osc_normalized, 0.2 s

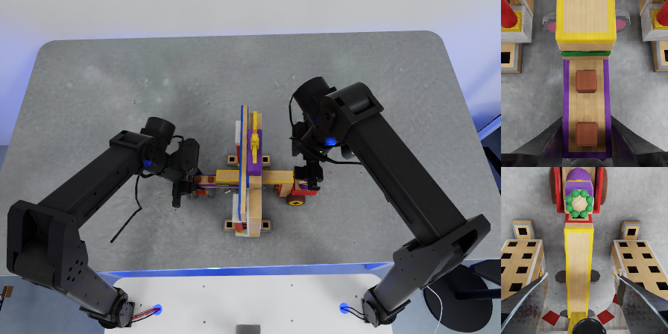R 301 -111 197, 1 26 -97, -100 3 0, 52. L 309 123 72, -1 -52 -85, -100 2 -1, 31. Camera 5 -8 847, 41 0 -91, -1 -100 0

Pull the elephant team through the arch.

[0.000, 0.000, 0.000, 0.000, 0.000, 0.000, -0.17, 0.002, 0.004, -0.004, 0.000, 0.000, 0.000, 1.00]
